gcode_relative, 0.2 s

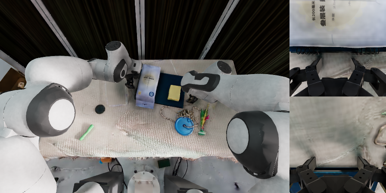R 573 -241 10, 3 19 -98, -99 13 0, 85. L 630 96 18, -2 -22 -98, -99 13 -1, 60. Camera 185 6 879, 38 2 -93, 6 -100 1

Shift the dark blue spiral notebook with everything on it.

T1 G91 G1 X1.3 Y7.5 Z-0.3 A0.0 B0.0 C0.0 S84.7
T2 G91 G1 X-1.1 Y-7.9 Z0.4 A0.0 B0.0 C0.0 S59.6
